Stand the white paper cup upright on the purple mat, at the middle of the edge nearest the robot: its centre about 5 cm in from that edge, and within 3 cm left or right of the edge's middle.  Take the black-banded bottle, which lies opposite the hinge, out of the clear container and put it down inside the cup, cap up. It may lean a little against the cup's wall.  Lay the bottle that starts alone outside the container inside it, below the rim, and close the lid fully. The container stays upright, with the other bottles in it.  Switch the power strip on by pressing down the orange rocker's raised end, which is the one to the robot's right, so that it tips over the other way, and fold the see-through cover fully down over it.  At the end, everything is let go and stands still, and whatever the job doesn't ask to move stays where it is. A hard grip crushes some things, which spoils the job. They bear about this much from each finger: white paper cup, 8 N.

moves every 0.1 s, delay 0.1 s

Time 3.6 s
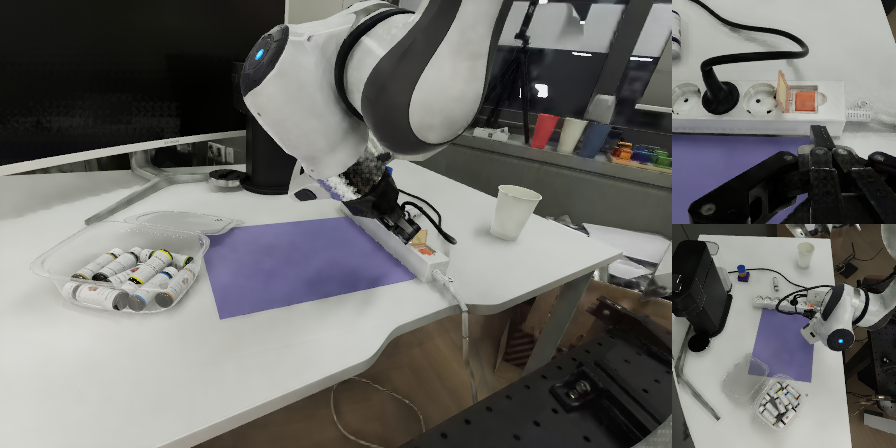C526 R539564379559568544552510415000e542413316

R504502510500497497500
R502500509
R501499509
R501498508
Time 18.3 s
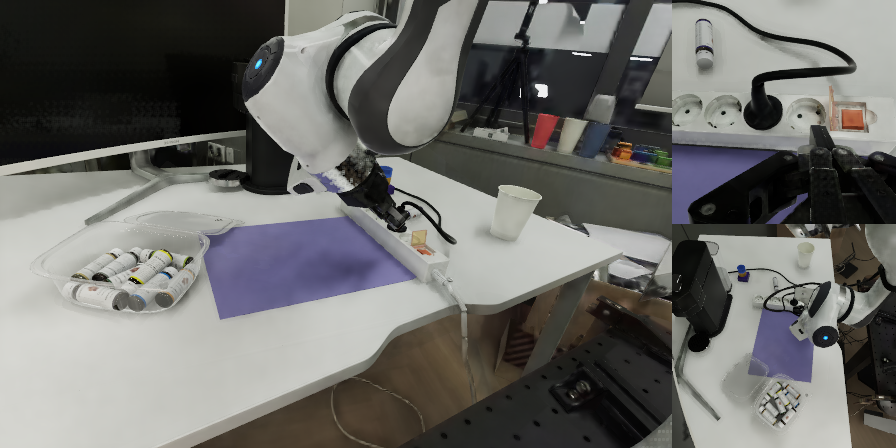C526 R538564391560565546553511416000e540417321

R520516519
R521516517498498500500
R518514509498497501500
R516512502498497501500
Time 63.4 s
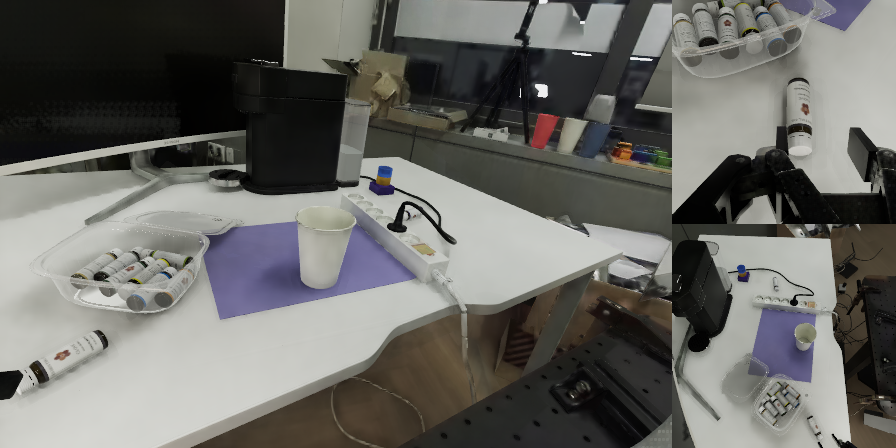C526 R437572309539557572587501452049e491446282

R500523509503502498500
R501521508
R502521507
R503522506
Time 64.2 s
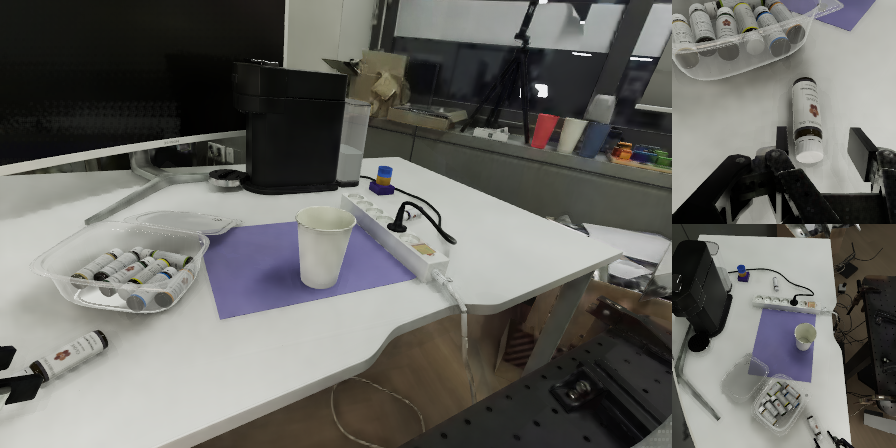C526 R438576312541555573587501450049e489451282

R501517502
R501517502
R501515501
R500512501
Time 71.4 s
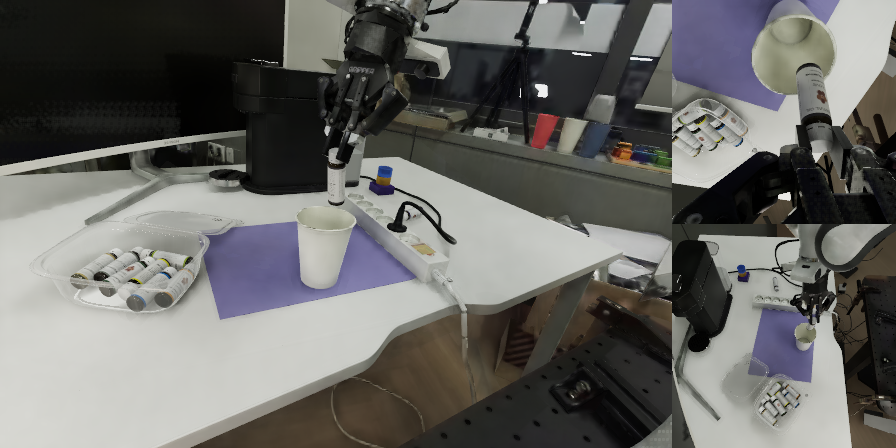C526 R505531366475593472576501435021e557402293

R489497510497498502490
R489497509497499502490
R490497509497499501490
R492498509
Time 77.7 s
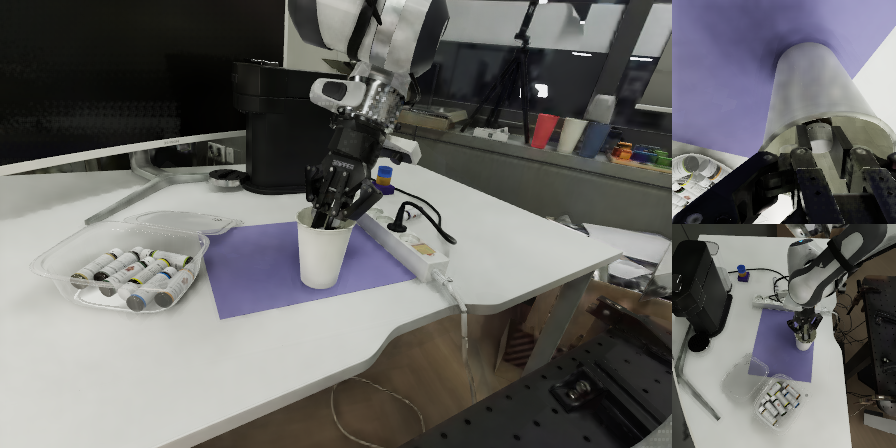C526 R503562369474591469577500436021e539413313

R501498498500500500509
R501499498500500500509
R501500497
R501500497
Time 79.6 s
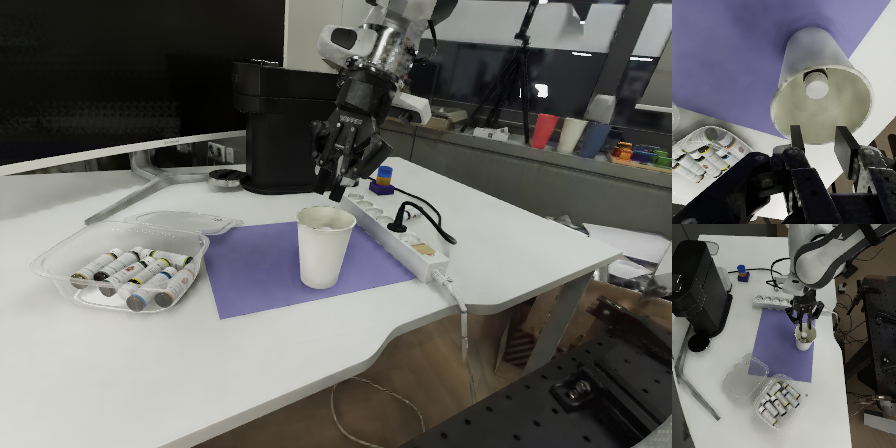C526 R505544374473592473576504435030e547407305

R525503527500501493500
R524507531500501493500
R525510536501501492500
R529511543502501492500
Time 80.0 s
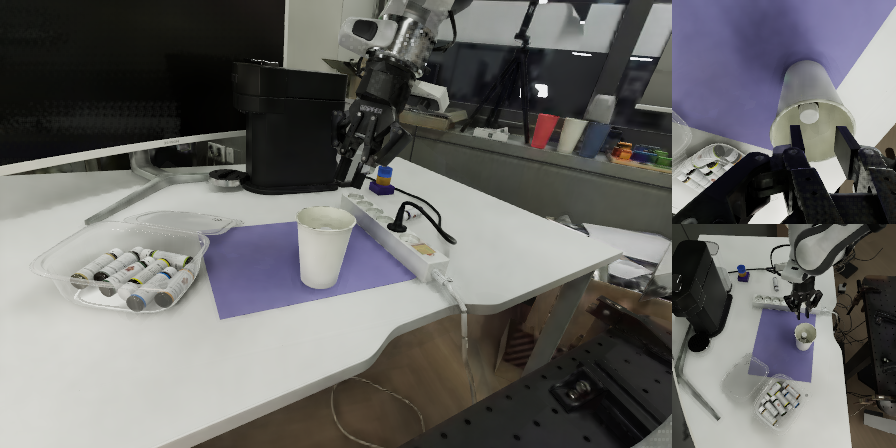C526 R512544381475594477575504434030e549407306

R525511536501501492500
R526511539501501492500
R527511541502501492500
R530511546503501492500
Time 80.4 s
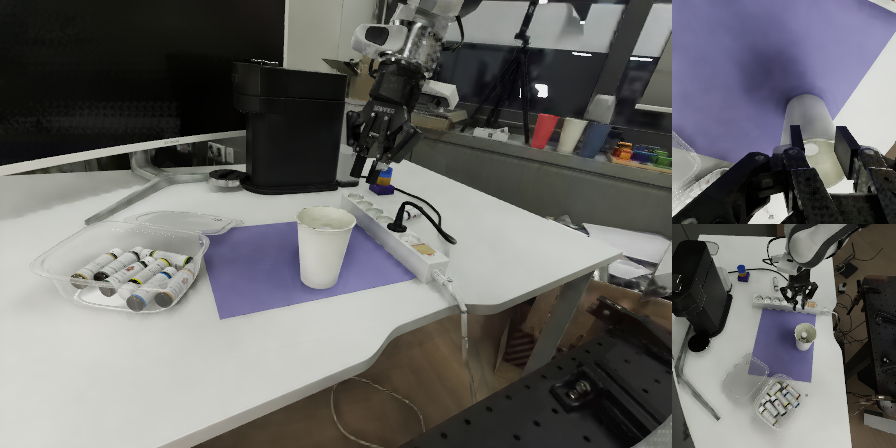C526 R519544390478596480574503433030e548409310

R525511538502501492500
R526511539502500492500
R527512542502500492500
R531512547503500491500
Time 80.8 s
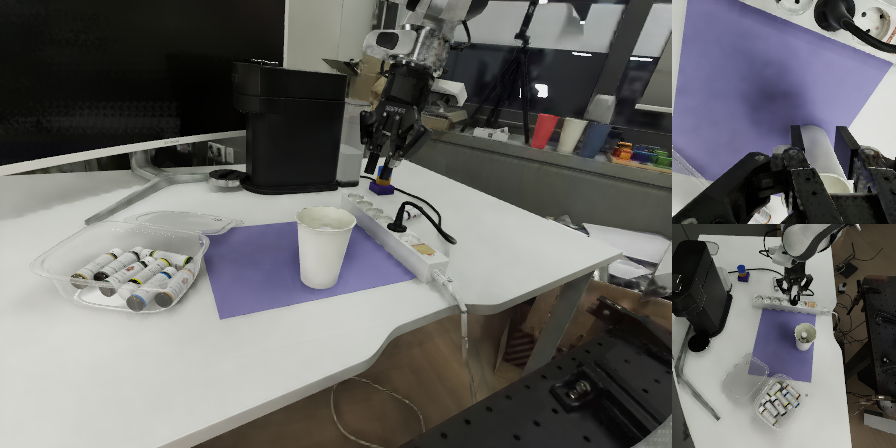C526 R525545400481597484573503431030e548411314

R526511539502500492500
R527512540502500492500
R528512542503500492500
R531512547504500491500
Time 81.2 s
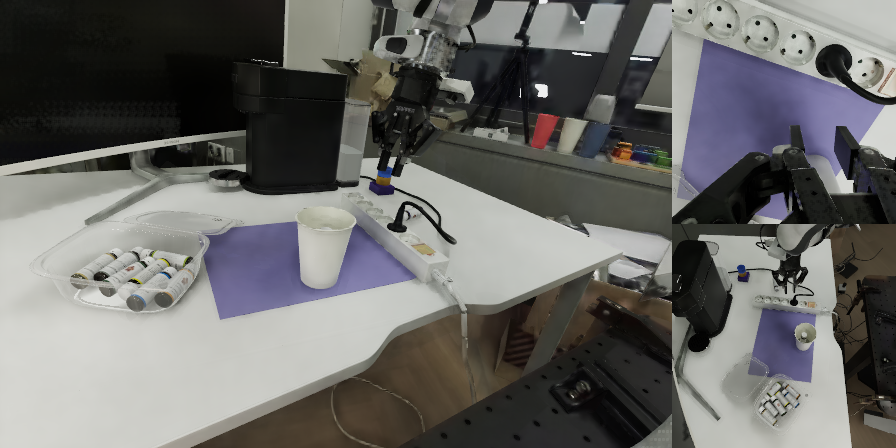C526 R532545409484598488571503430030e547414319

R526512539502500492500
R527514539502500492500
R528516542502500492500
R531517546503500492500
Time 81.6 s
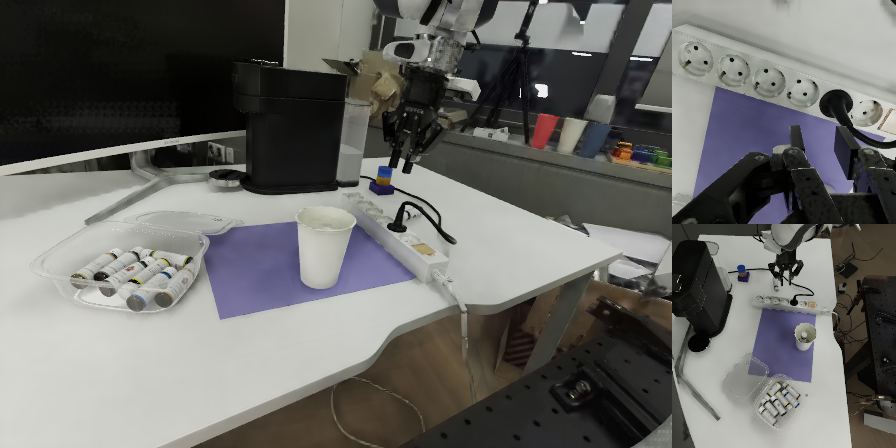C526 R538546419488599492570503428030e547417324

R526515538502499492500
R526520539502499492500
R526524540503499492500
R527527542503499492500
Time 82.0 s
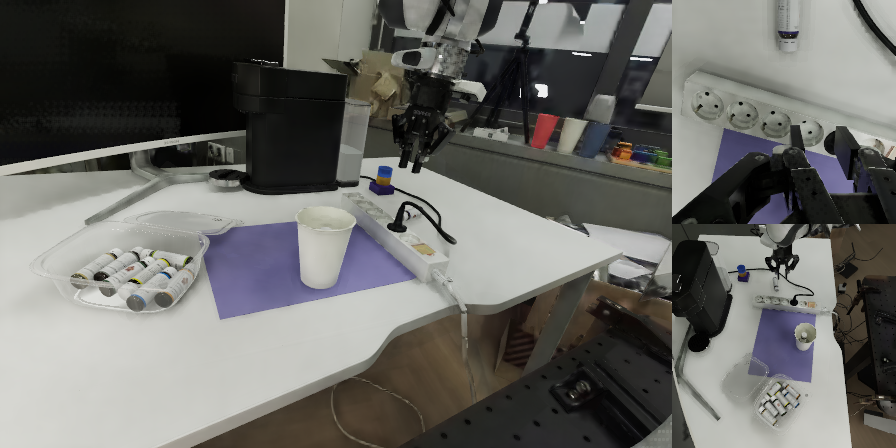C526 R545549428491600496568503427030e547422329

R523526535502498492500
R519528530501498493500
R515529526501498494500
R512528523501498494500
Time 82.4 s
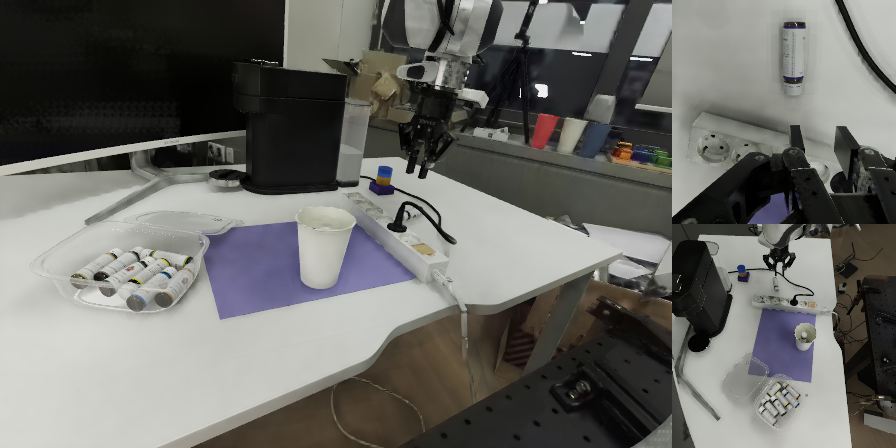C526 R551554435495600499568502427030e546427335

R510527521500498495500
R508524518500498496500
R506521517500498496500
R506519515500498497500
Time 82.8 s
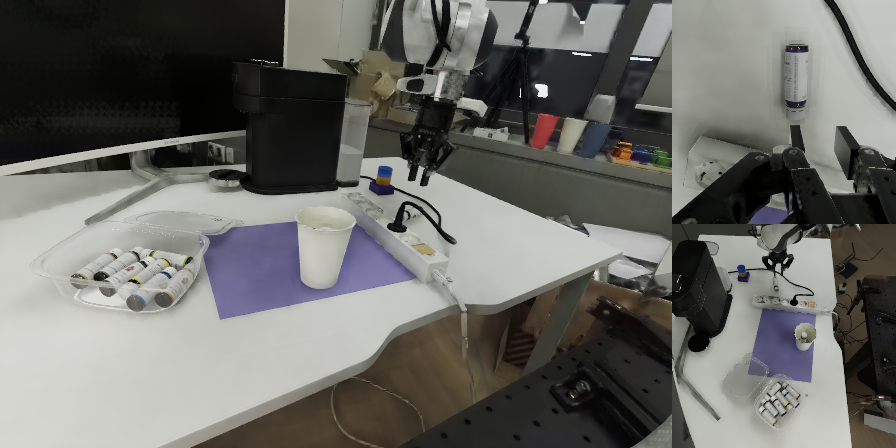C526 R553559438497600499568502426030e546431338

R505518514500498497500
R505518514500498497500
R504518513500498497500
R503516512500498497500
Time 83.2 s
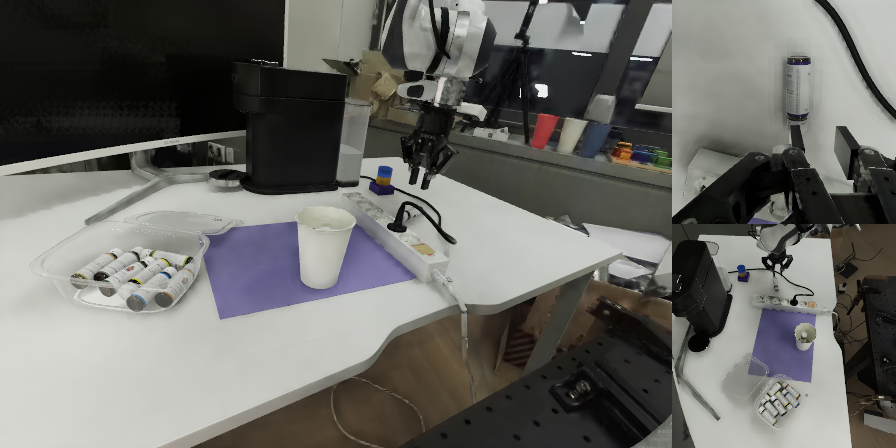C526 R554561440498600500568502426030e546433340

R502514510500498497500
R501512509500498497500
R501511508499498498500
R501510508499498498500
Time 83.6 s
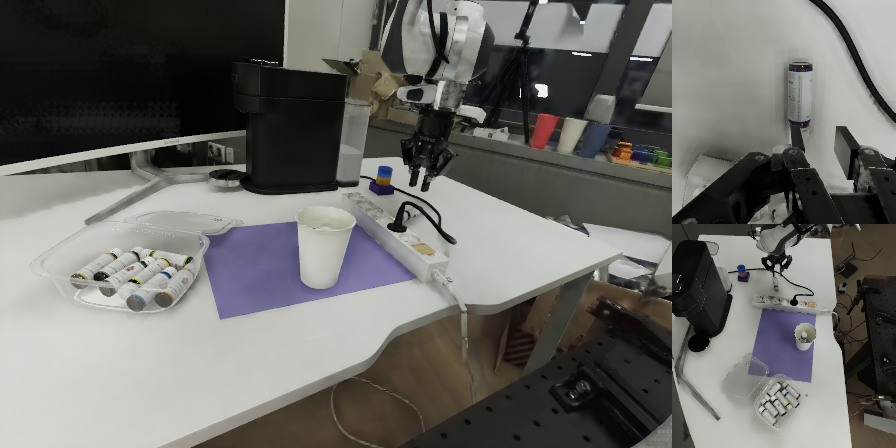C526 R555562441498600500568502426030e546434341

R501510507499498498500
R501510506499498498500
R501508503
R501504502
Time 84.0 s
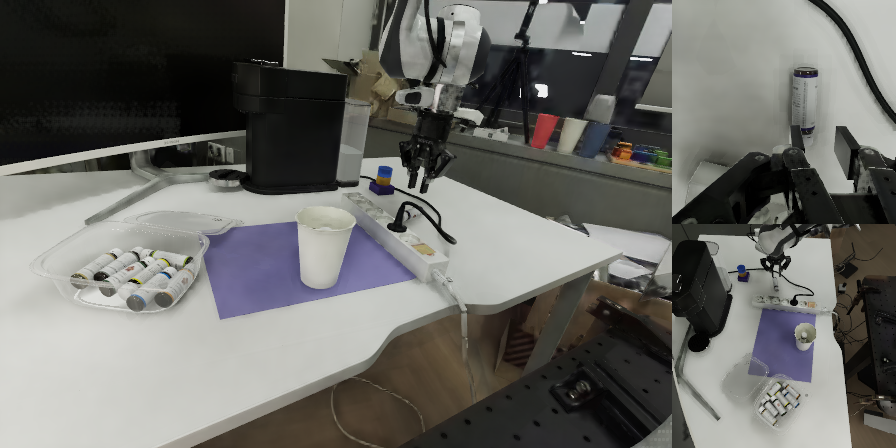C526 R555565443499600500569501427030e546436342

hold
R500497499
R500496498
R499497497
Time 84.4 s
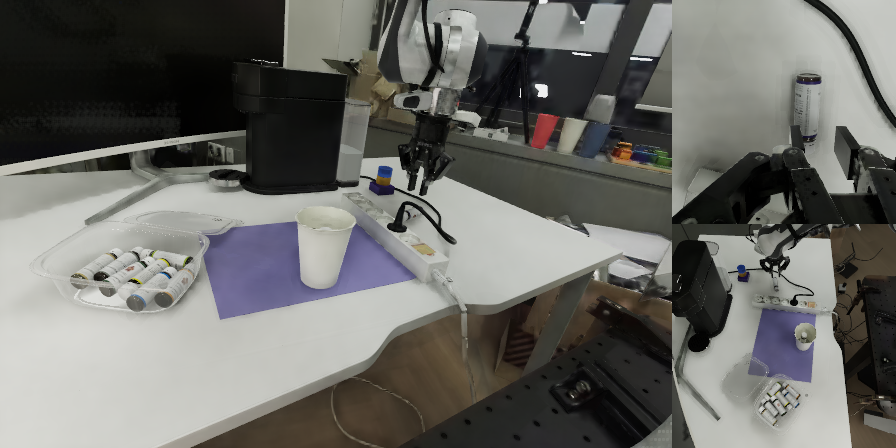C526 R555565444500600500569500428030e545437343

R499497496
R499498496
R499498497
R499498497
R499498497
R498510498500501500518
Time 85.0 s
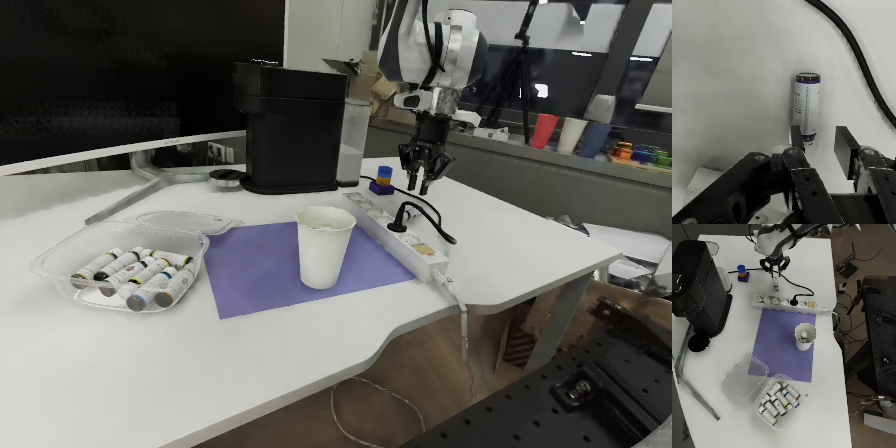C526 R555565443500600500569500428030e546437343

R498521499500501500518
R499522499500502500514
R501528501501502499505
R502529504
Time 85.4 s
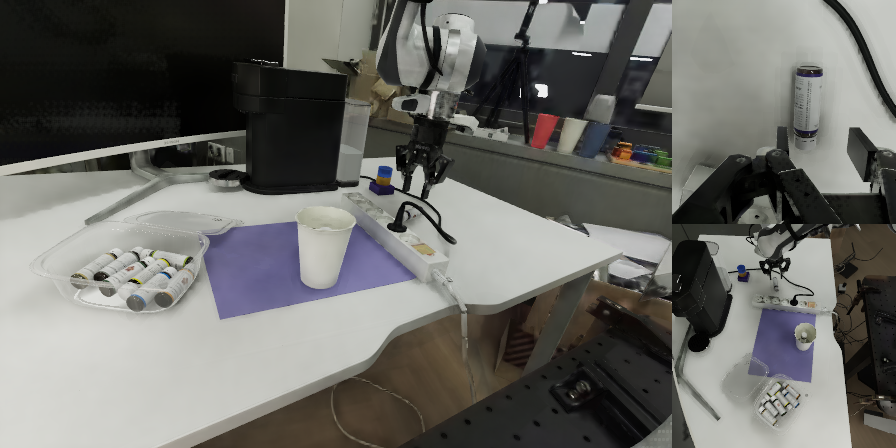C526 R554568442499600498569499428048e546438344

R502529506
R502524506
R502521507
R502518509
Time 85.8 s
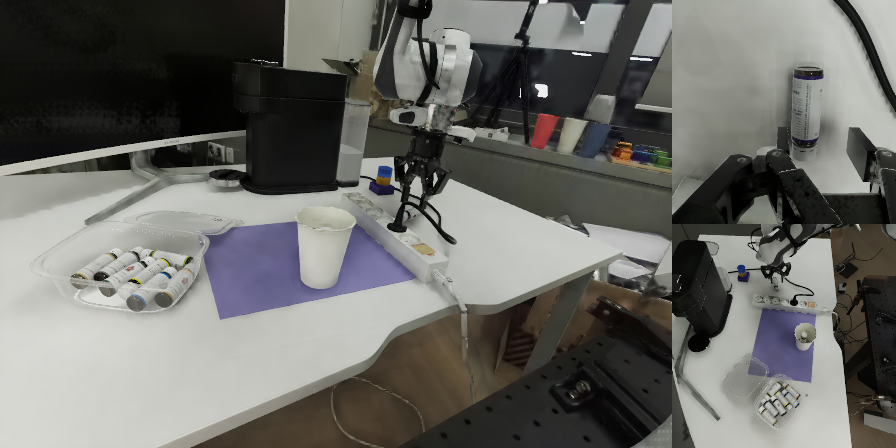C526 R554574441500600498569499427048e546441345

R502517509
R502518510
R502518510
R502519510
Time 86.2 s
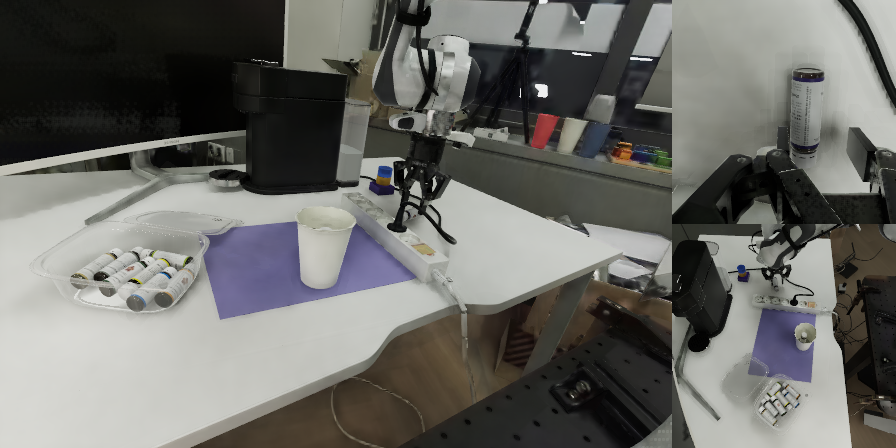C526 R554576441500600498569498427048e546442346

R502517510
R501514510
R501511510
R501509510
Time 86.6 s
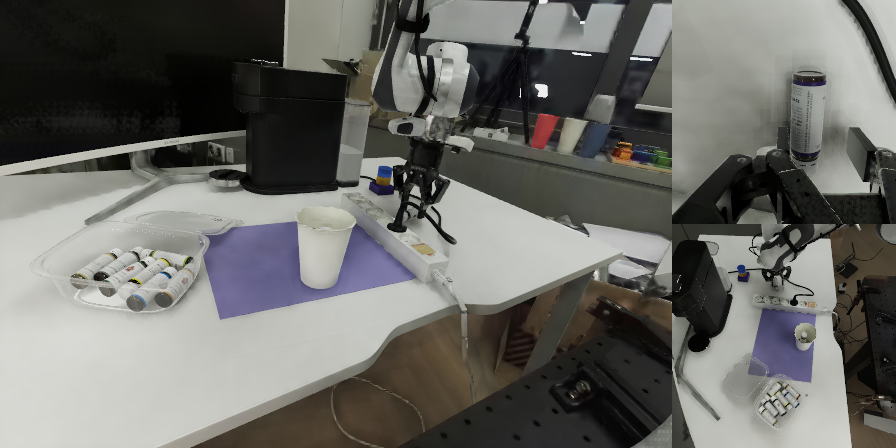C526 R554578441500600498569498427048e546443347

R501509510
R502509510
R501508508
R500507506
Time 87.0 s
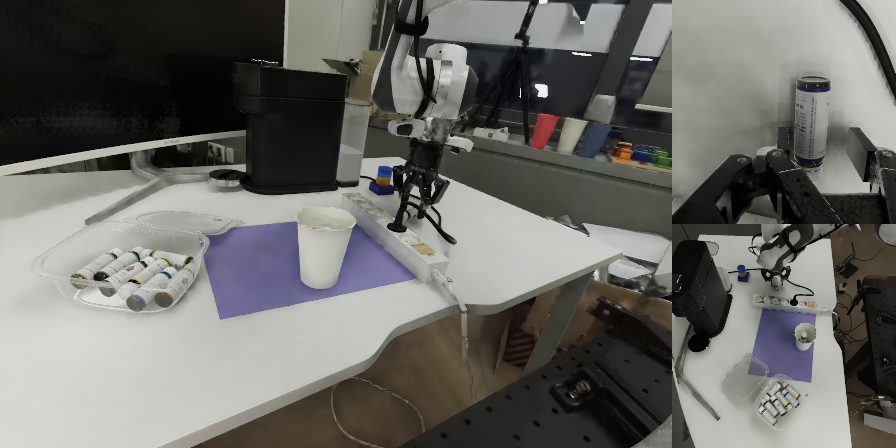C526 R555580442501600499569499427048e546445347

R499504504
R499501502
hold
R499497500
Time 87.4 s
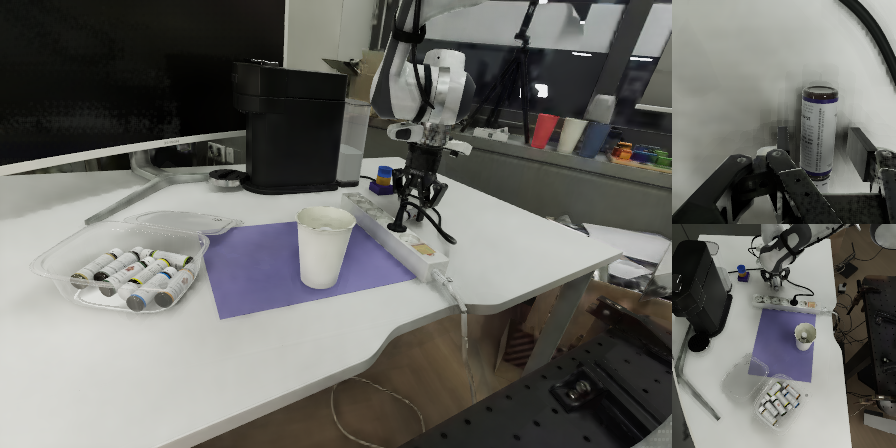C526 R554581443501600500568500427048e545446348

R500498499
R500498498
R500499498
R500499498
R500499498
R500499498
R500499498
R500499498499499500460
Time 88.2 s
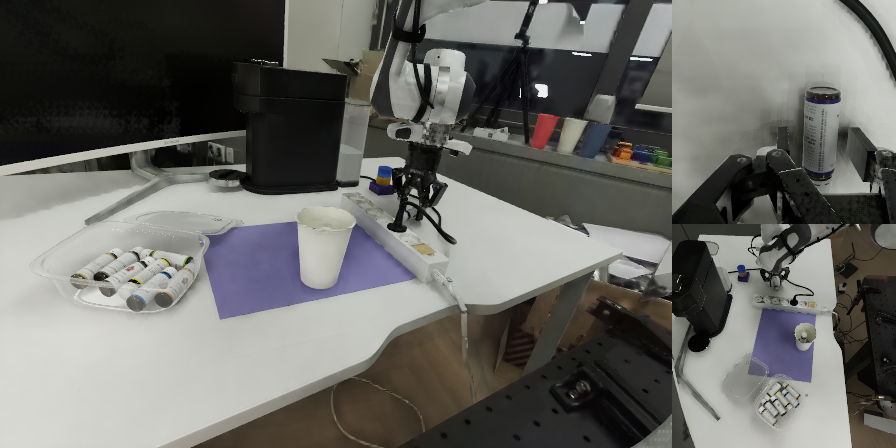C526 R554581444500600500568500426048e545446348

R500499498499499500460
R500499498499499500460
R500499498499499500466
R500499498499499500476
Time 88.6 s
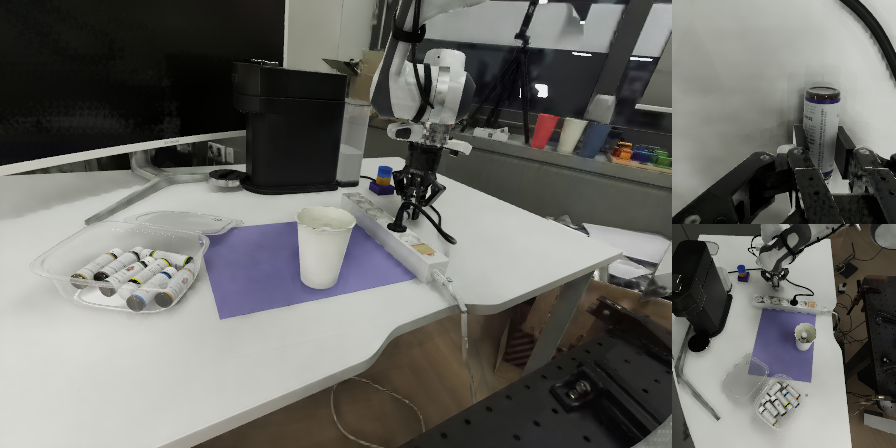C526 R554581444500600500568500427023e545446348

R500499498499500500478
R500499498499500500478
R501499498499500500478
R501499498
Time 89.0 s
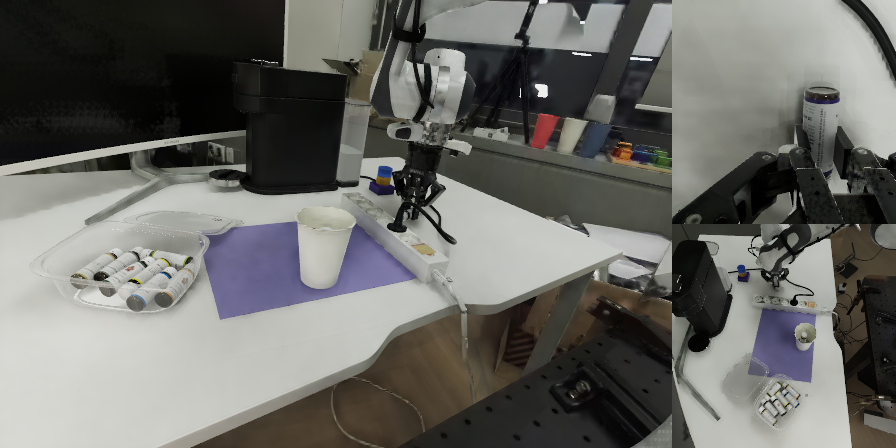C526 R554581443500600500568500427023e545446348

hold
hold
hold
R500482500
R499466499
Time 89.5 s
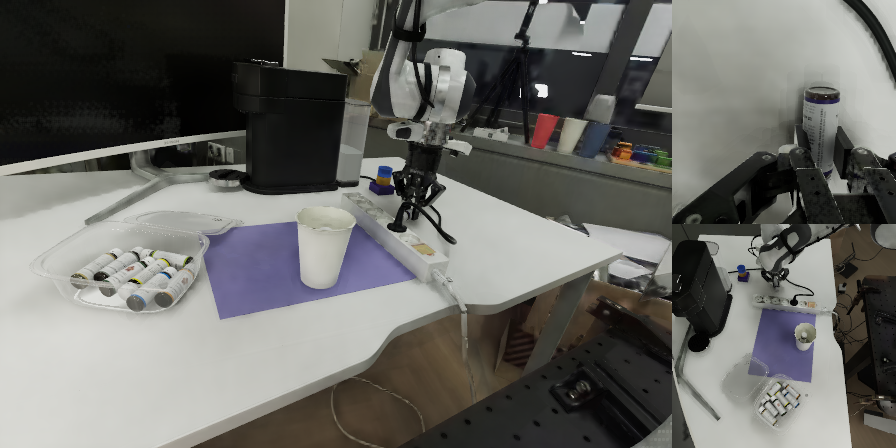C526 R554581443500600499568499427023e546445347

R488449492500507500490
R477439483500513500490
R464440470499521499490
R455446461498525498490
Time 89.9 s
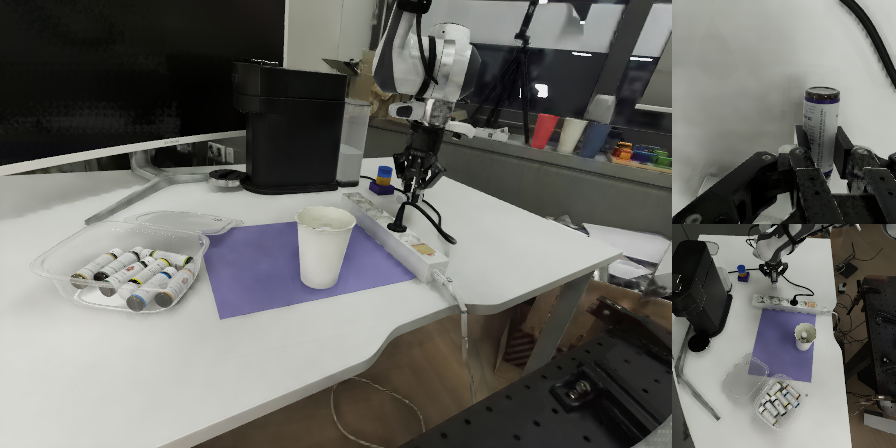C526 R549566443497600499561501421023e545438343

R454460458497526498490
R458472459498525498490
R469483466498522498490
R473489468499522497490
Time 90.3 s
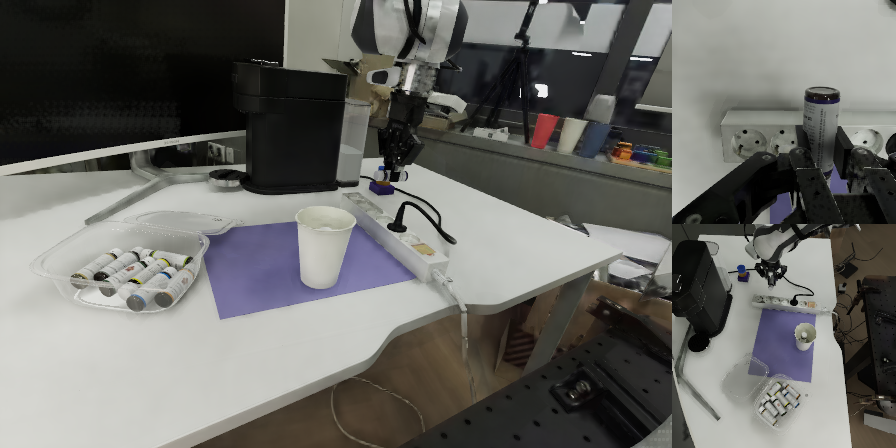C526 R534555432496600497541499409023e540428334

R472492469499523498490
R475493474499520498490
R471494474500521498490
R468495474500522498490
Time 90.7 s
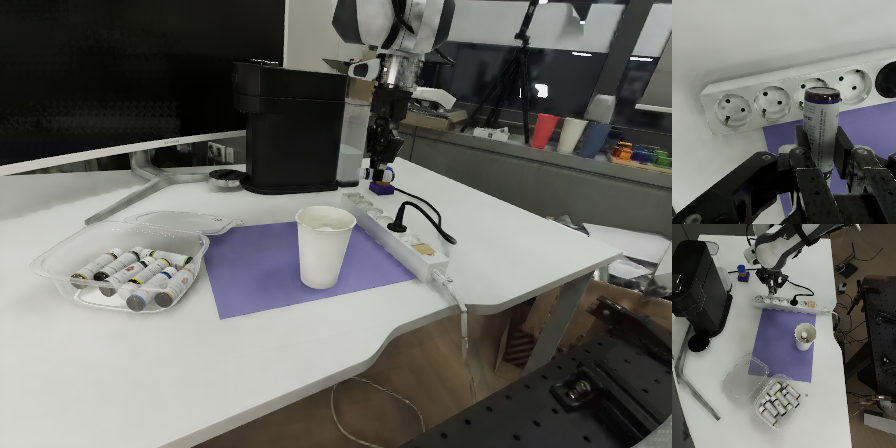C526 R525554425495600494522495403023e537424328

R472496477501520498490
R469496477501521499490
R467497477502523499490
R471497480502521500490
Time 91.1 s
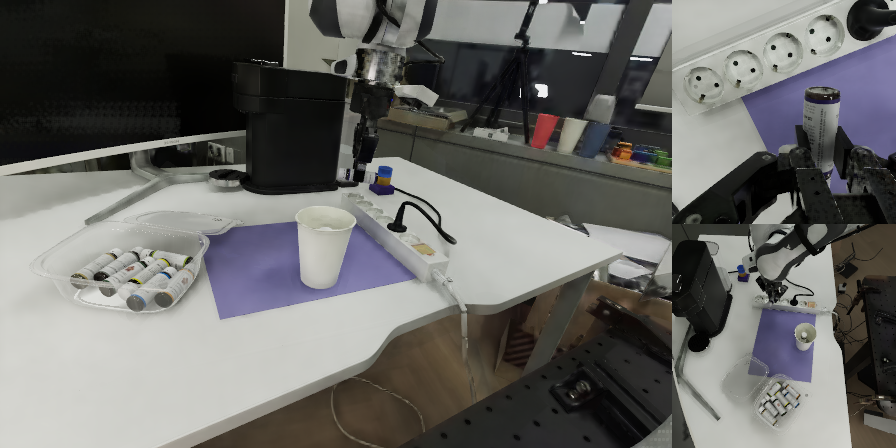C526 R515554417495600492503493400023e535422324

R468497479502522500490
R466497478502523500490
R470497481502521500490
R468498480502522500490
